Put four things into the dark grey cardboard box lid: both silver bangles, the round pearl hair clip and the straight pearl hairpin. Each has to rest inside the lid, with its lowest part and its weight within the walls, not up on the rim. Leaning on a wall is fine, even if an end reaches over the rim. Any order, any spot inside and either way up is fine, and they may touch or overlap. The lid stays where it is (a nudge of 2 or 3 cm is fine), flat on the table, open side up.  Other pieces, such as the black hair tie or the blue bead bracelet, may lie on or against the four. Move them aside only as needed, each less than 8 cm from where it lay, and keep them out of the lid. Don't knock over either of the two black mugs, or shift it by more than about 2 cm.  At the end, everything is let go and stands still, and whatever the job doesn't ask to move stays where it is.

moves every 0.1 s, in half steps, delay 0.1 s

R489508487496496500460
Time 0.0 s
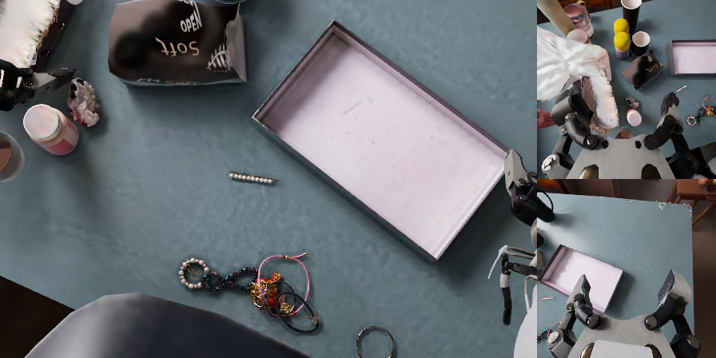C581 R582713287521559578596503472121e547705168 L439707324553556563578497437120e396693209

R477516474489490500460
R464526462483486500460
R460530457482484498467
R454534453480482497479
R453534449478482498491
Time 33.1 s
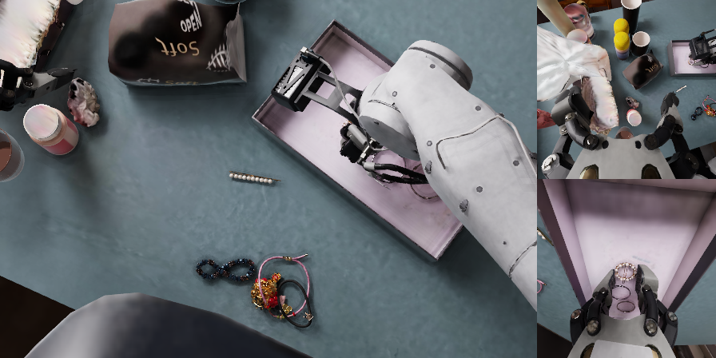C581 R530757306485598510557500582036e571663236 L439707324553556563578497437120e396693209

R500500500500500500507
hold
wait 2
R500482500
R500462500
R497440503501492502477
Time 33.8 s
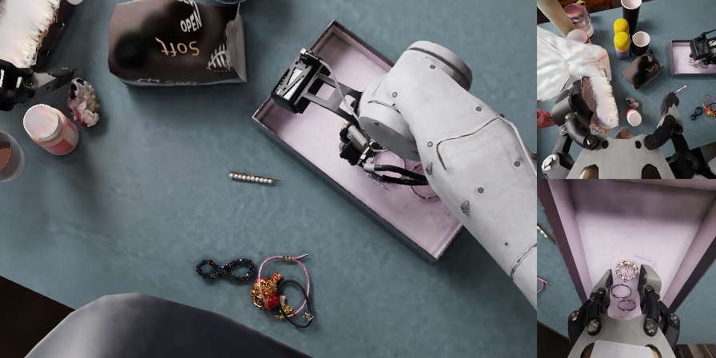C581 R530756306486599509557501582045e572662236 L439707324553556563578497437120e396693209

R495430504503486501477
R470434494503482501486
R444442483503478503500
R431466475501478504500
R430484473501480502500
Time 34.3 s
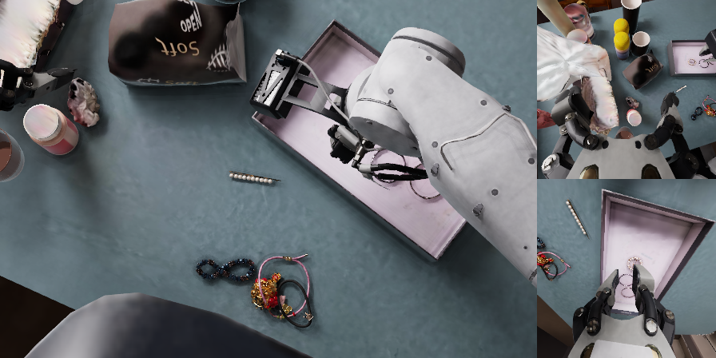C581 R522742303483598508544500590023e575656236 L439707324553556563578497437120e396693209

R432494474501482502500e483516506
R434500474501482502500e481520505
R428502469499482503500
R436502473501482502500
R449516479501484502500
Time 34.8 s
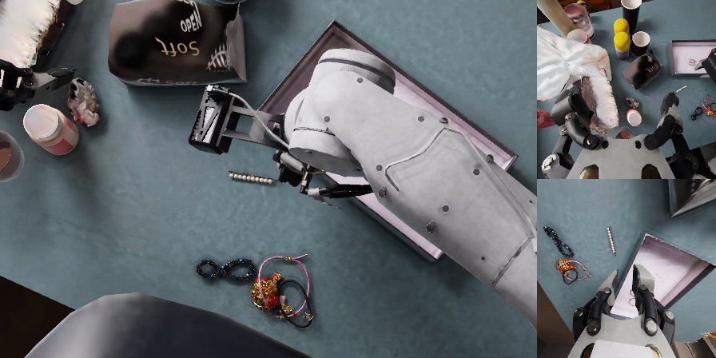C581 R506741296481598505529500596023e570659238 L439707324553556563578497437120e396693209

R458530480501486502500
R466530483500488500500
R476528488500492500500
R485526495
R491524493
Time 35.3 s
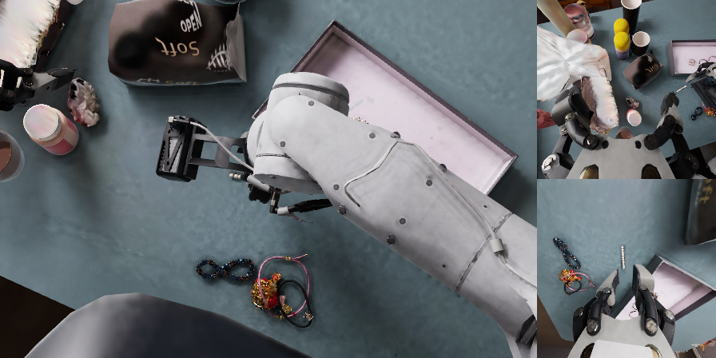C581 R497747293479598505520500598023e565662240 L439707324553556563578497437120e396693209

R492518495498498501500
R493512498
R496512500
R497512497
R497514497
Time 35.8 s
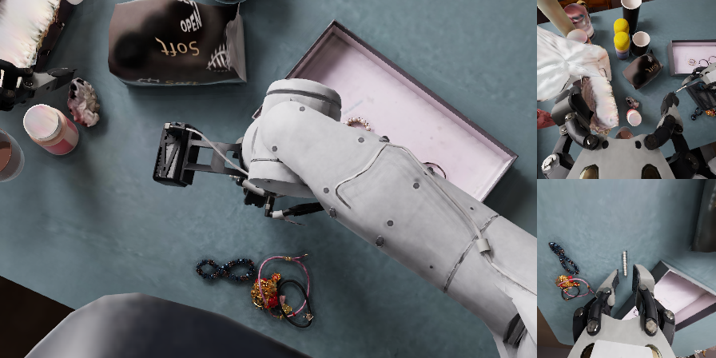C581 R495751292479598504519500598023e563664240 L439707324553556563578497437120e396693209

R496514500
R495510498
R497504499e498512494
Re499510496
hold
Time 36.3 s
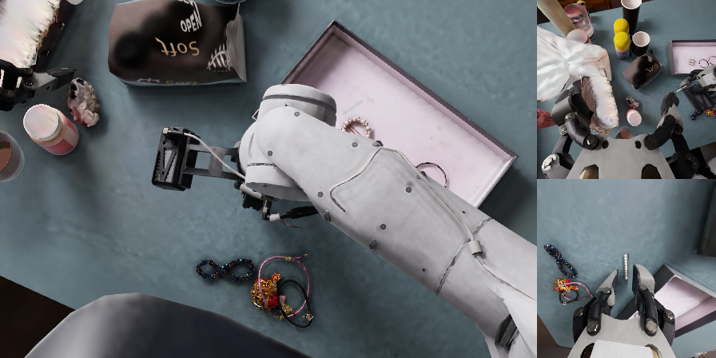C581 R495754292479598504518500598023e562666239 L439707324553556563578497437120e396693209

hold
hold
R503508501
R504518499
R503520497
R503520497
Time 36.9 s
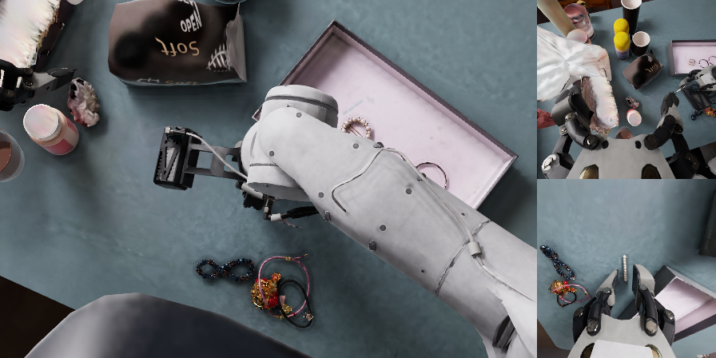C581 R495756292479598504519500598023e562667239 L439707324553556563578497437120e396693209

R499514498
R499512498
R497506499500498500477
R499502498500500500477
R499502496500500500490
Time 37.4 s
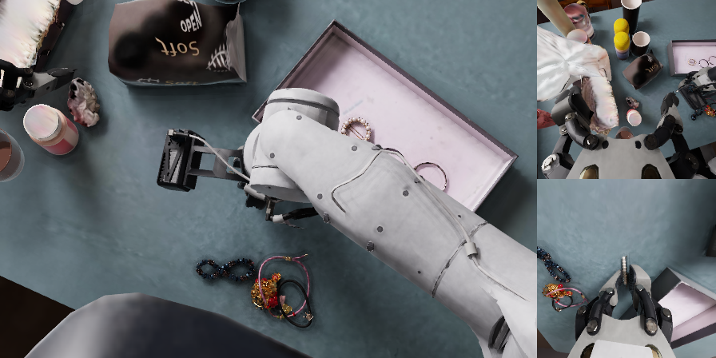C581 R496758292479598504519500598008e562668239 L439707324553556563578497437120e396693209

hold
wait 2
R499494498
R499484498
R500474500
R500466506
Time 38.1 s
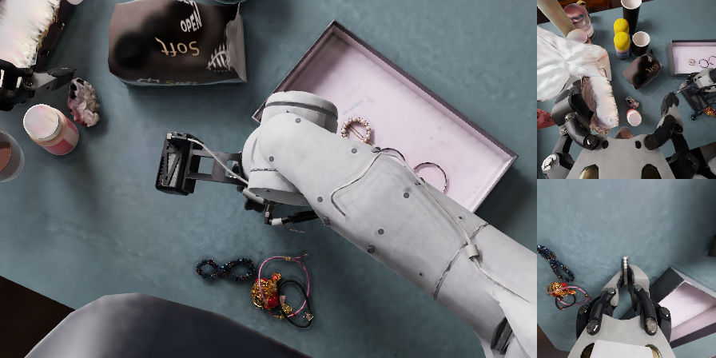C581 R495757291479598503518501598005e562668239 L439707324553556563578497437120e396693209

R500462506
R500458506
R500472504
R500488504
R499496503
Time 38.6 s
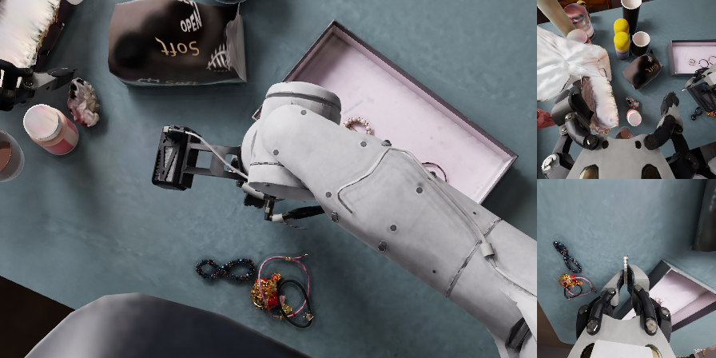C581 R495750291479598504518500598005e565665239 L439707324553556563578497437120e396693209

R499496503
R499498503
R499496503
R499496503
R499496503
R499496503
R499498503
R499498503
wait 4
R511488511500514500496
R520478518500528500496
R526474522500534500496
R527476522500534500496
R530480523500536500496
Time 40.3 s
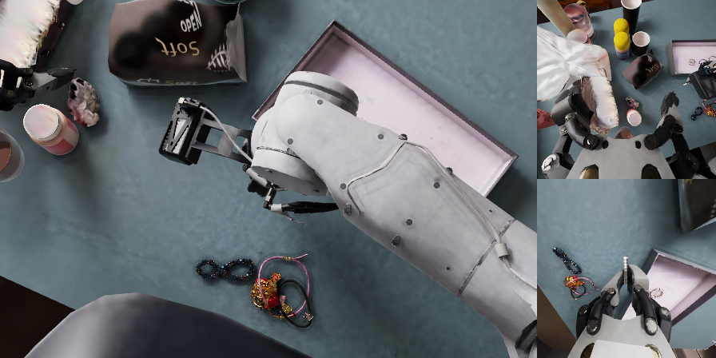C581 R499746295480598508538500592005e567664238 L439707324553556563578497437120e396693209

R531482525500536500496
R531486525500534500496
R531488525500534500496
R533494526500536500496
R533496526500536500496
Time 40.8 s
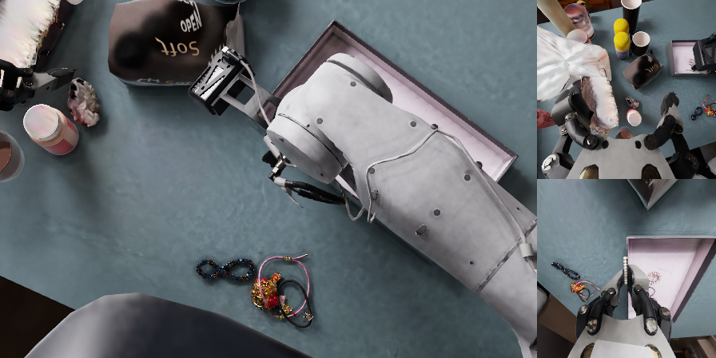C581 R507742302484598514566500575005e569664237 L439707324553556563578497437120e396693209

R535502523498536501496
R533504524498536501496
R533512524498536501496
R530516523498536501496
R524524519498536501496
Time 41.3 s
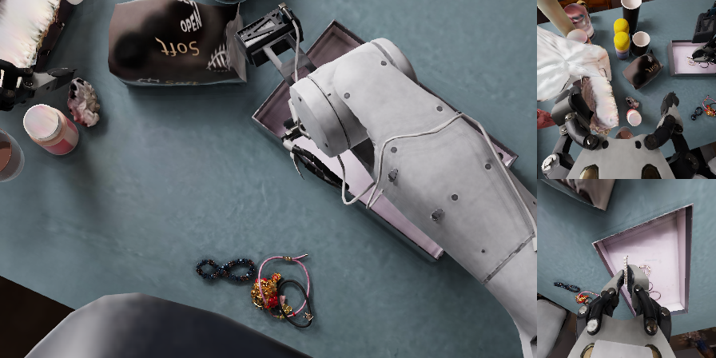C581 R516742309490598519587500549005e569665237 L439707324553556563578497437120e396693209

R522530517500536500496
R515538511500536500496
R511540507498532501496
R505526502498518501496
R502522499498510501496
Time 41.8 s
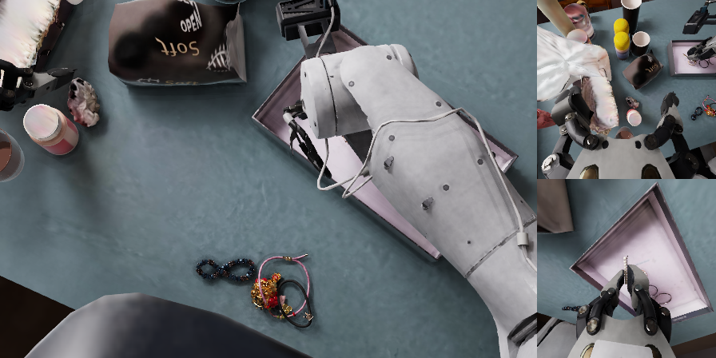C581 R521749312496598521598500520005e565669236 L439707324553556563578497437120e396693209

R501524502500508500496
R501526497500508500496
R501522497500506500496
R499514498
R499512498
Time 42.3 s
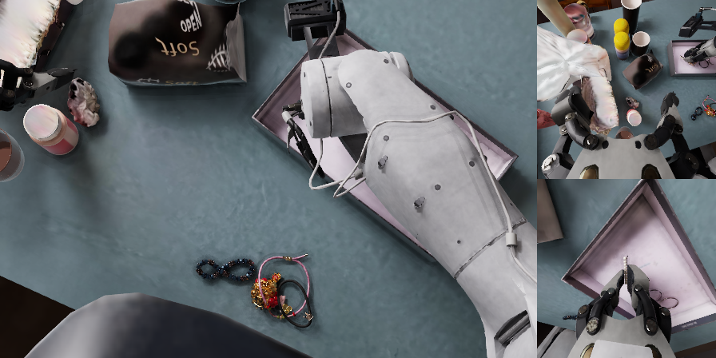C581 R522754313497598521599500513005e563671236 L439707324553556563578497437120e396693209

R500514500
R499518498
R499518498
R499514496
R499508496
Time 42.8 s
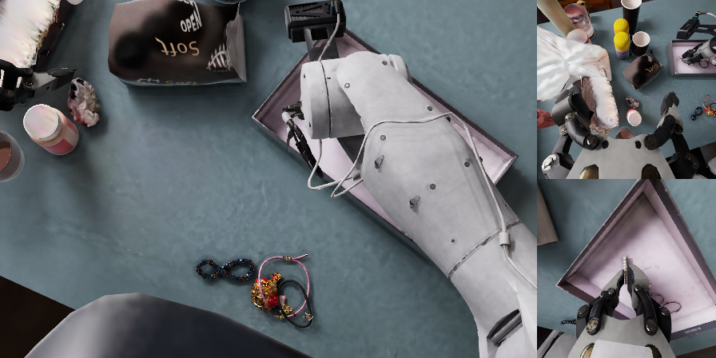C581 R522757313497598521599500513005e562672236 L439707324553556563578497437120e396693209

R499504496
R501504497
R501504497
R501504497
R501504497
R501504497
R499504498
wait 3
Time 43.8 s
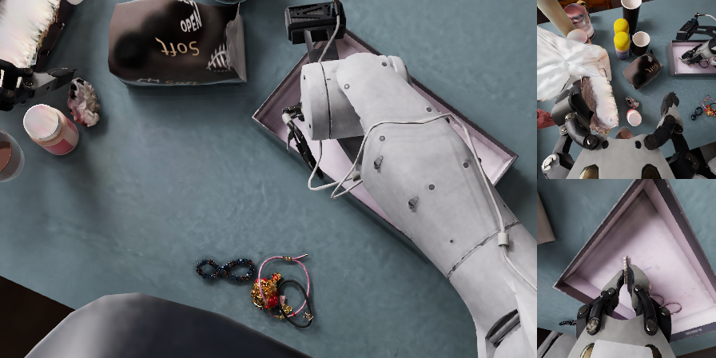C581 R522757313497598521599500513005e561673236 L439707324553556563578497437120e396693209

hold
hold
R499500498500500500514
R499500498500500500511
R500500500500500500507
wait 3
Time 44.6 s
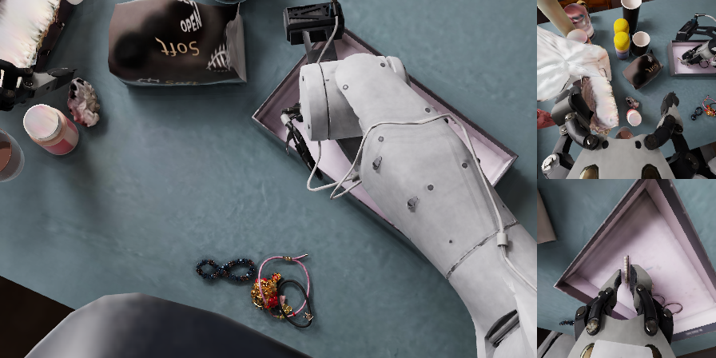C581 R522757313497598521599500513014e562672236 L439707324553556563578497437120e396693209

R502484499
R502468499
R501450504
R501440504
R502430495501502502540
R503426486501502502540
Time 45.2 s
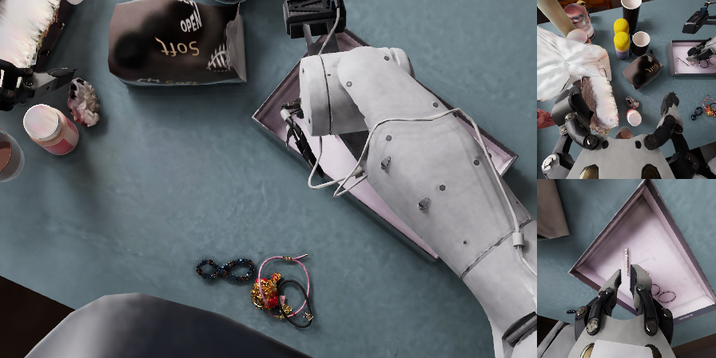C581 R522748312498598520599500513021e565669236 L439707324553556563578497437120e396693209

R505434468501500502540
R508446452503500501534
R508464454500500500522
R506476466500498500510
R505484474
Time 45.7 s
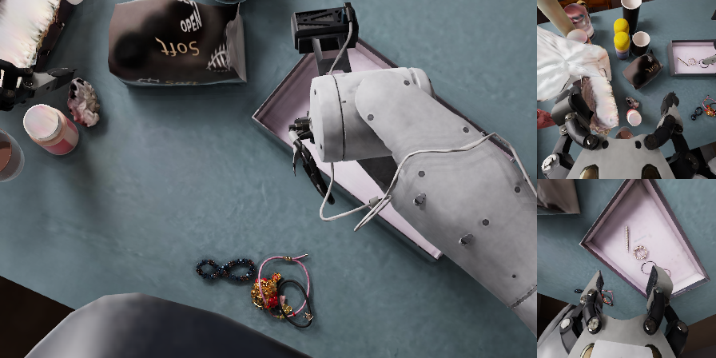C581 R523736302497598520599500513078e575665232 L439707324553556563578497437120e396693209

R505488479
R505492490e513478501
R503494492e511476502
R507492491
R504492488
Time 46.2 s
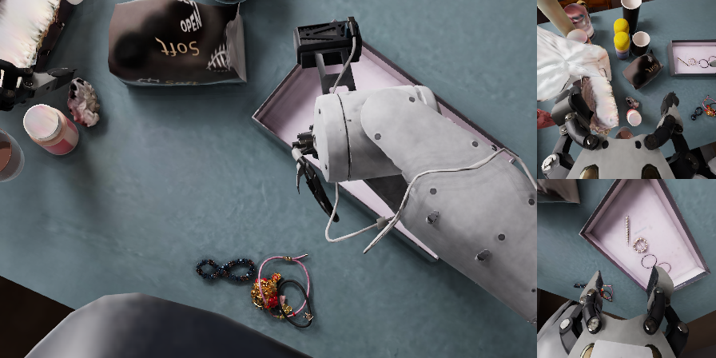C581 R524734298497598521599500513080e579662231 L439707324553556563578497437120e396693209

R504492488
R503492486
R502494489
R502496495e505486502
R502496499e503486503
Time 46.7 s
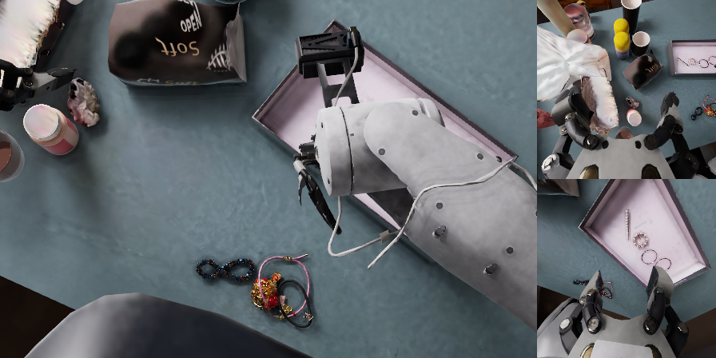C581 R524733295497598520599501513080e581661229 L439707324553556563578497437120e396693209

R505496502
hold
hold
hold
hold
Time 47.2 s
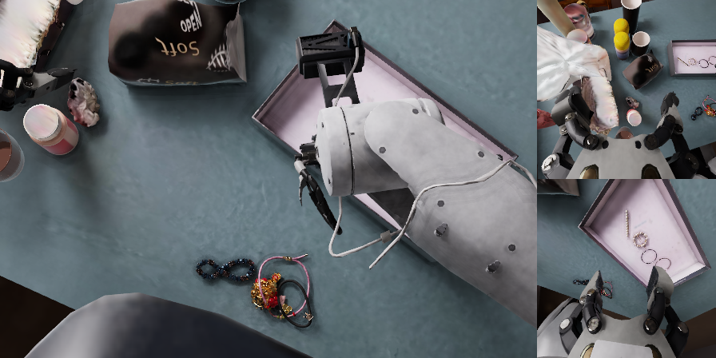C581 R524732295497598521599500513080e581660230 L439707324553556563578497437120e396693209

hold
hold
hold
hold
hold
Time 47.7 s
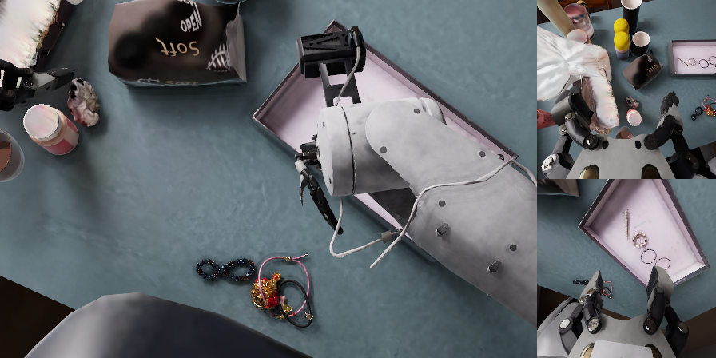C581 R524732295497598521599500513080e581659230 L439707324553556563578497437120e396693209

hold
hold
hold
hold
hold
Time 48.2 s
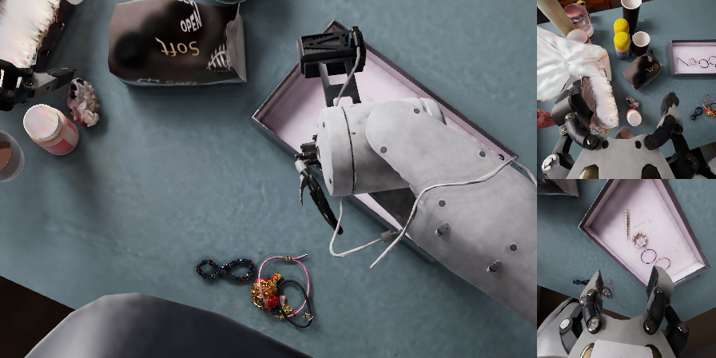C581 R524732295497598521599500513080e581659230 L439707324553556563578497437120e396693209

done
